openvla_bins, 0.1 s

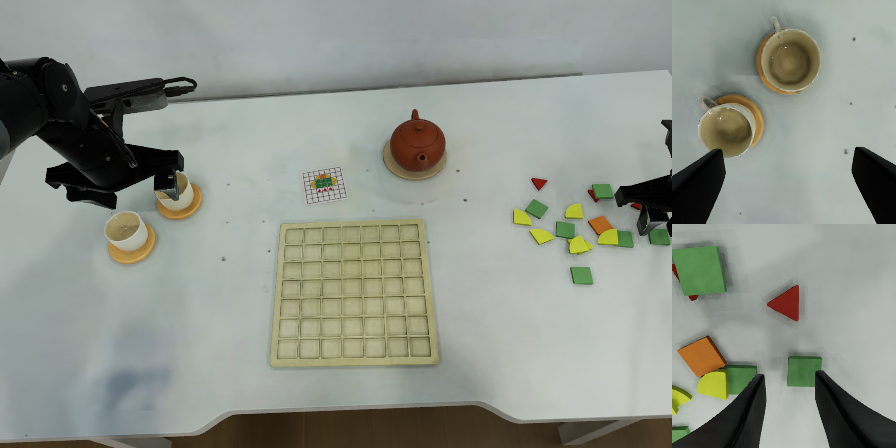R 453 2 673, 7 54 84, 99 2 -10, 34. L -264 -41 652, 8 38 92, 99 -13 -4, 83. Camera 630, -7 -53 -84

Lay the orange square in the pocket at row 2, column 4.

117 125 131 127 119 113 89 128 128 128 128 128 128 214
